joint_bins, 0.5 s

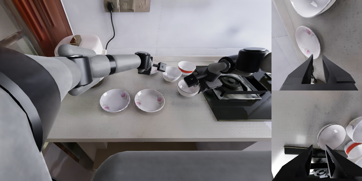R joints -58 73 -65 -118 -10 18 -59, 478 -237 88, 19 7 -98, 94 29 20, 36. L joints -61 11 -70 -67 -13 33 -33, 671 -2 56, 58 -12 -80, -78 19 -60, 27. Torso joints 596. Base. Camera 64 62 499, 70 0 -71, 0 -100 0

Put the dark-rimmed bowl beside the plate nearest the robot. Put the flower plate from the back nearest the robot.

139 117 126 136 118 132 137 104 141 104 140 169 110 109 128 81 128 128 128 128
